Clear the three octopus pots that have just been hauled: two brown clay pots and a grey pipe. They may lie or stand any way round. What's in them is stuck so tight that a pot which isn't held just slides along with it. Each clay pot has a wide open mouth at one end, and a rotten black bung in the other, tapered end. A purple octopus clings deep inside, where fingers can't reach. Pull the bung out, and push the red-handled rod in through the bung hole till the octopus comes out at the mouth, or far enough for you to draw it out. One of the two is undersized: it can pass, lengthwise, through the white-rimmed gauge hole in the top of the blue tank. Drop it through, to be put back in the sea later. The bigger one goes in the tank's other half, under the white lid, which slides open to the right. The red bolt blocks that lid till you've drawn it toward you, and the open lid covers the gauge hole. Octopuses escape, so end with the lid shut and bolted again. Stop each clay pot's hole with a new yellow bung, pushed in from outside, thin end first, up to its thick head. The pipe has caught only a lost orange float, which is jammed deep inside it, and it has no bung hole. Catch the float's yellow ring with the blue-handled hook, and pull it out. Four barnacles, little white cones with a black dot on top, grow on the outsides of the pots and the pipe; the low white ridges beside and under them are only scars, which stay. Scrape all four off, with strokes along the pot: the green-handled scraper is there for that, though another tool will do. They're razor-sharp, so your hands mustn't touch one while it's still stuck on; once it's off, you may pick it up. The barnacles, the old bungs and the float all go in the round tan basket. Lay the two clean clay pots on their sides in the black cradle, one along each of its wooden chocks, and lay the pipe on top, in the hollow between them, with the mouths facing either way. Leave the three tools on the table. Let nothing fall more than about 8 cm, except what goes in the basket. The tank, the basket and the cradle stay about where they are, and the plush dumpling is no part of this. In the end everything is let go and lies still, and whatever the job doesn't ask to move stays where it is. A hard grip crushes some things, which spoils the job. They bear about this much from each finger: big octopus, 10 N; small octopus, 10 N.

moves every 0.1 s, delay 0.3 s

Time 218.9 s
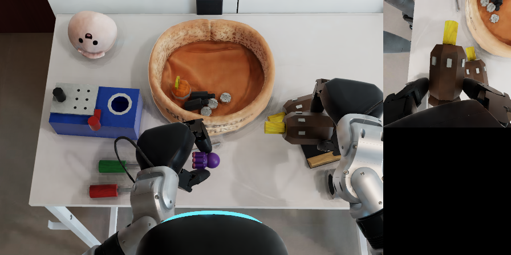C566 R547686333474597497490501600048e567667270 L501693320555584501514489598026e456679269

L499499502
hold
hold
hold
hold
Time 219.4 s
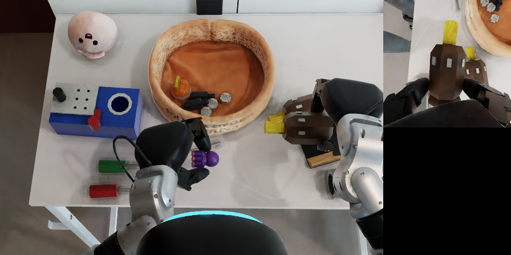C566 R547686333474597497490501600048e567667270 L500692320555584502513489598026e456679269

R505507501502495498490 L495500504500500506500
R511513502504491497490 L490498508500500512500
R518520503505485496490 L483497512500500518500
R520522504507482495490 L480498512500500521500
R515522503507483496490 L477498514500500523500
R508520502506485497490 L477497515500500523500
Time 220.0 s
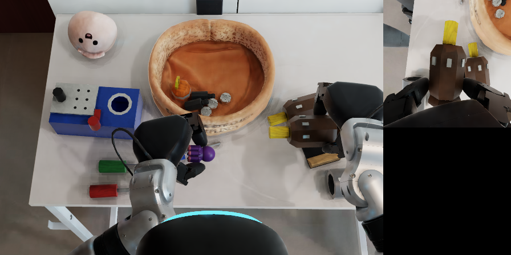C566 R550690333478597498484499599048e568667268 L498691323547588503515489598026e455677273

R502518501504491499490 L476496517499500523500
R500519500501495500490 L475495517499499522500
R498519499 L474495518500499522500
R498520499 L474494518500500523500
R498512500 L473494519500500523500
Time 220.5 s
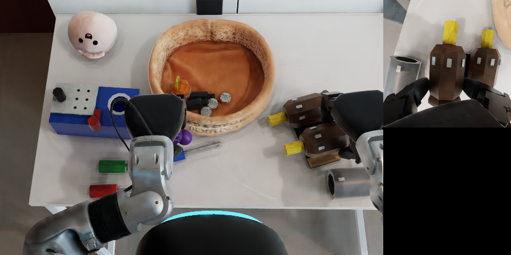C566 R556698334484599503465492593048e571665265 L489688330515599504519494598026e451668284

R498506500 L473493519501499523500
R498501501500500500514 L474494518501499523500
R498500501500500500514 L475493518501499523500
R498500501500500501512 L476494518501499523500
R498500500500499501508 L476495518501499523500
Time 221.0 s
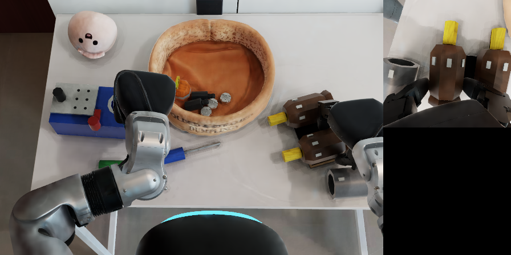C566 R556704333484599502464492593048e570666265 L479686338482598505522500598026e449659291

R498501500500499501506 L478497516501499523500
R499501499500500500506 L480497515501499523500
R500501499500500500505 L483499513501499523500
R500500500500500500505 L484500512502499523500
R500488499500500500505 L487503510502500523500
